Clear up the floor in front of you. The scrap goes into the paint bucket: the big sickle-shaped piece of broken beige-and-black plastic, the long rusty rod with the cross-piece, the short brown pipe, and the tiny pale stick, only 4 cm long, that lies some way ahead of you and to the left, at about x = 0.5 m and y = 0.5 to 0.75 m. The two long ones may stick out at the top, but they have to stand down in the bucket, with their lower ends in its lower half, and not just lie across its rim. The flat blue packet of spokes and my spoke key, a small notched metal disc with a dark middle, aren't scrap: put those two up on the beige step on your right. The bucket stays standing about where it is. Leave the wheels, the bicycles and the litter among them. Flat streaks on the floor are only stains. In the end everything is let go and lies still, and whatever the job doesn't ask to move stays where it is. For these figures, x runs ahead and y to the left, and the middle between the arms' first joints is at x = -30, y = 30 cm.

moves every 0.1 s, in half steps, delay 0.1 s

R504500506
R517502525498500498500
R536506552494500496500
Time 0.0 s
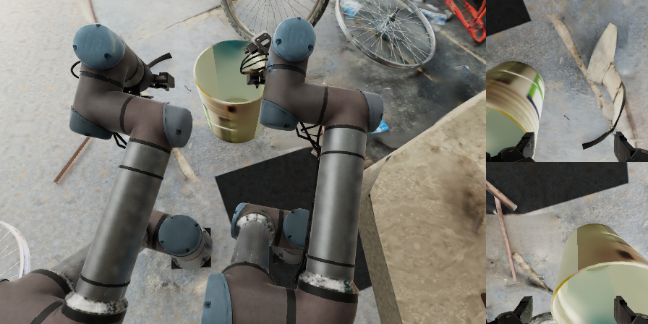C563 R521655394499588548400501495088 L434654388498587549400500496087

R562512587490502496500
R591522622484502493500
R621538654480502491500
R654558681476502491500
R629552646480500493500
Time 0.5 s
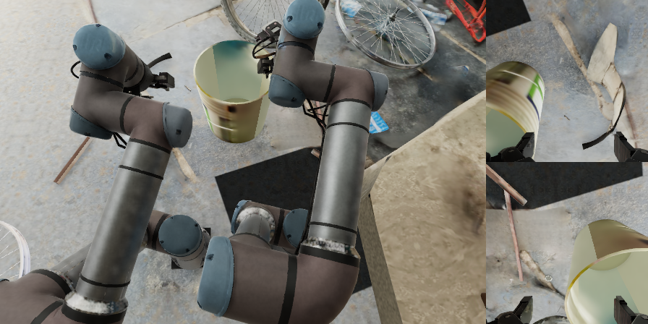C563 R533658410502591542400504496088 L434654388498587549400500496087

R653572657478500493500
R681596666476500493500
R650582633480500495500
R683610647478500495500
R711642650474500497500
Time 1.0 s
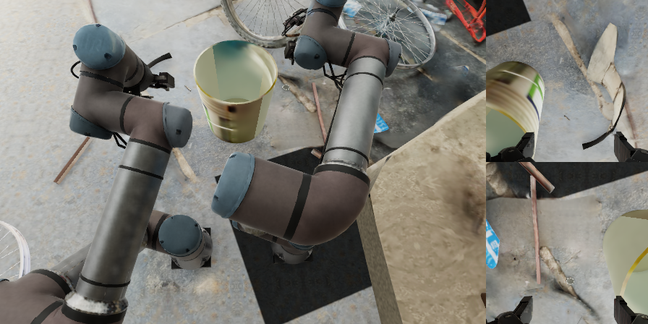C563 R556670433505595531400507495088 L434654388498587549400500496087

R675620618480500497500
R705652619476498499500
R652618583482498499500
R684652587480498501500
R710688582478498503500
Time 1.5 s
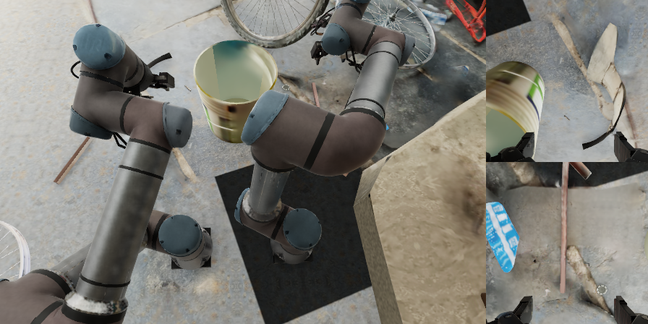C563 R584689451506598520400507494088 L434654388498587549400500496087

R675658564482498503500
R694688557480498505500
R642640537484498503500
R659666529484498503500
R667686520482498505500
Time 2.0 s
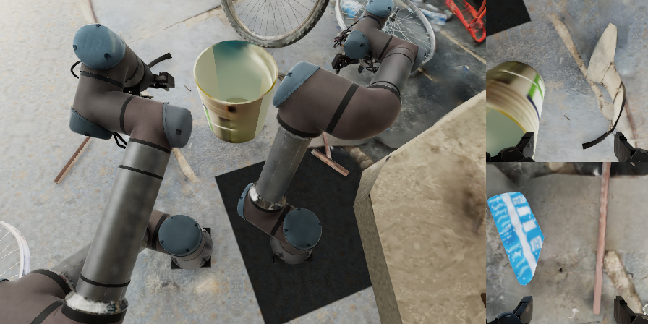C563 R610714460504599510400505492088 L434654388498587549400500496087

R634652512486498503500
R636662504486498505500
R626656498488498505500
R614646493488500505500
R590620492490500506500
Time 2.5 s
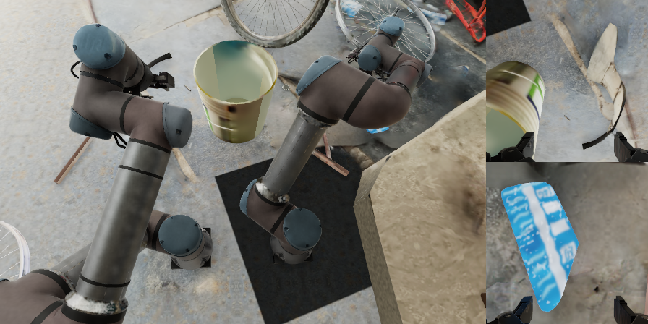C563 R631738461501600503400501491088 L434654388498587549400500496087

R560582495494500504500
R536550496
R520528499
R510514498
R506508500
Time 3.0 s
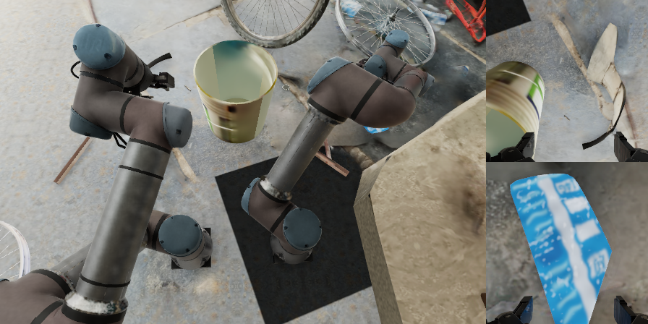C563 R638748460500600500400500491088 L434654388498587549400500496087

R504504500
hold
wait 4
R498510502
R496522504500498500500
R496534504
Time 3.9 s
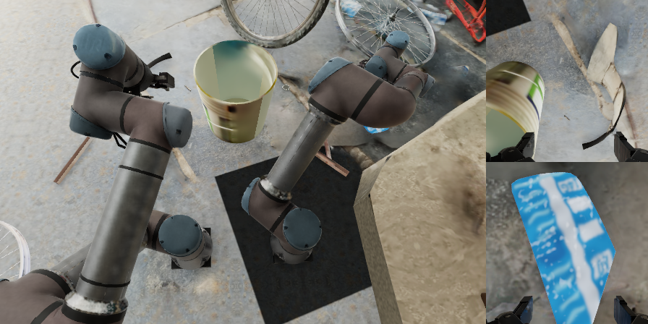C563 R639749461500600500400500491088 L434654388498587549400500496087

R494544504
R494548502
R494550500
R496546500
R496544498
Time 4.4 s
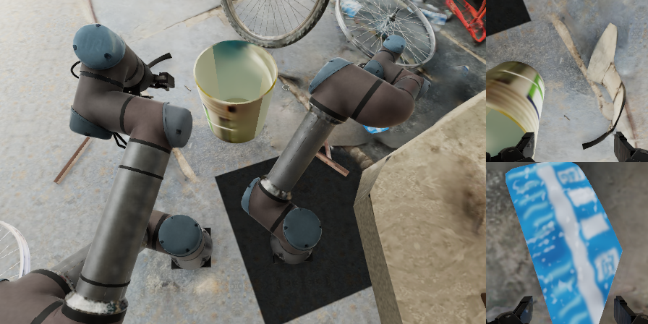C563 R639755461500600500400500490088 L434654388498587549400500496087

R496534498
R496530498
R496526498
R496520500
R496516500
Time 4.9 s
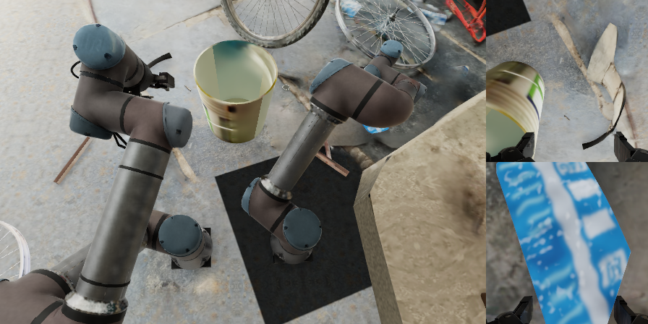C563 R639760461500600500400500490088 L434654388498587549400500496087

R498512500498498500460
R496508498498498500460
R498506498498498500460
hold
R498502500500500500460
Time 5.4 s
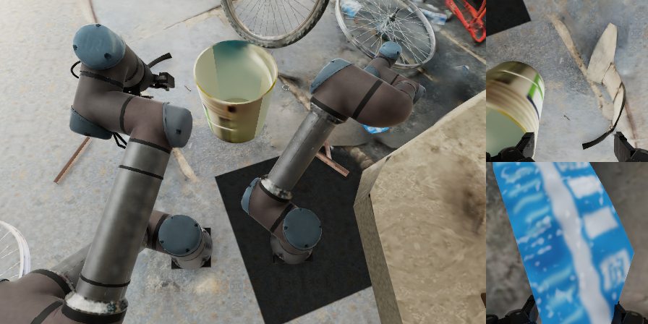C563 R639761461500600500401500489061 L434654388498587549400500496087

R498500500500500500460
R498500500500500500460
R498500500500500500460
R498500500500500500460
hold
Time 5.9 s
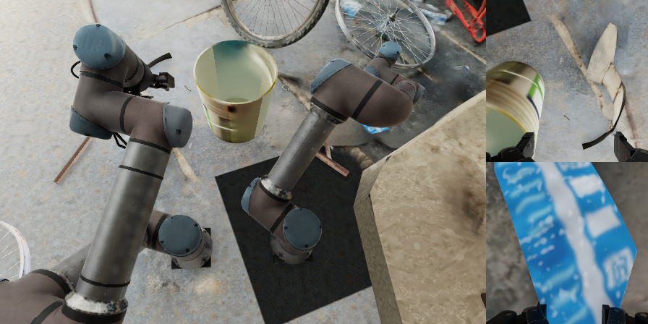C563 R638761461500600500401500489053 L434654388498587549400500496087

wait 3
R498496500
R498490500
R498478500
R498466500
R500456500
R504446502
R504452502
R504464502
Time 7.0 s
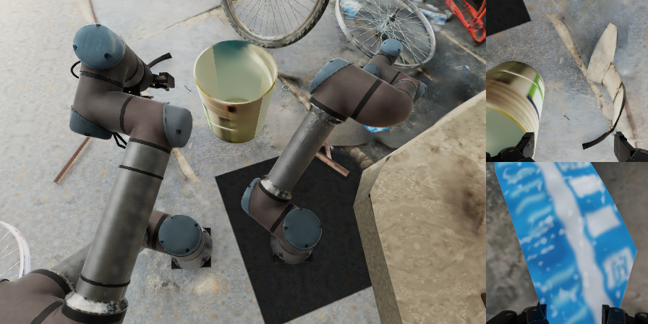C563 R638757461499600499401499489053 L434654388498587549400500496087

R504474502
R504482502
R504486502
R504490502
R502492500
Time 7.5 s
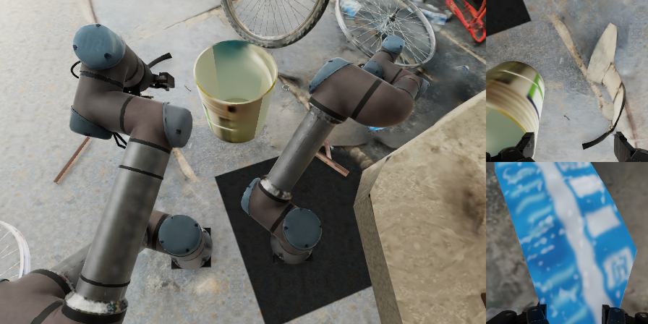C563 R638754461500600499401500489053 L434654388498587549400500496087

R502496500
hold
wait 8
R525462477500506500490
R574376421502520496490
R614290361504532494490
